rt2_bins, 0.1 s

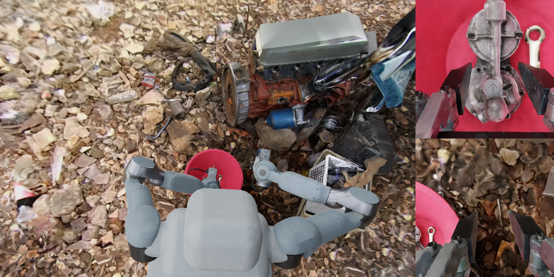R 384 -219 237, 37 -5 -93, -14 -99 0, 34. L 334 9 42, 34 -4 -94, -15 -99 -1, 48. Camera 1 34 1577, 36 0 -93, 4 -100 1

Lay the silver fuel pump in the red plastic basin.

0 128 128 128 128 128 128 168 127 128 127 128 128 128 134
